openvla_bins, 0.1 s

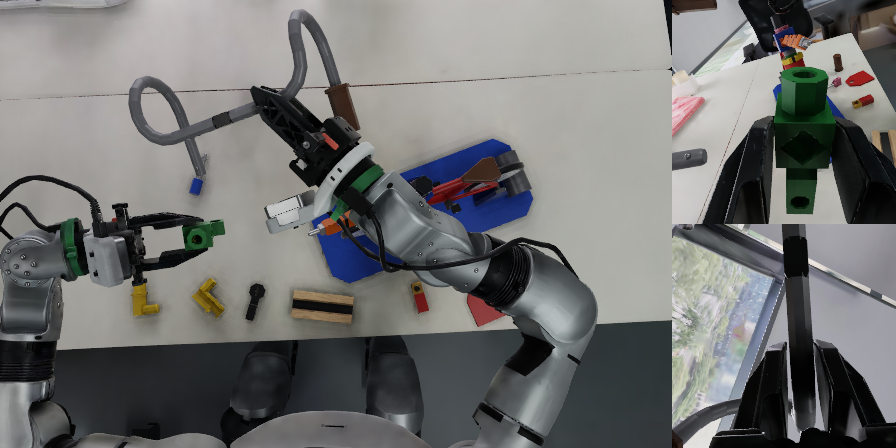R -65 -119 524, -72 -69 8, -32 23 -92, 12. L -157 13 629, 97 -14 18, 11 98 17, 26. Camera 862, -1 -15 -99

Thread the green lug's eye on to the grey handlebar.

128 128 128 128 128 128 0 128 128 129 128 128 127 0
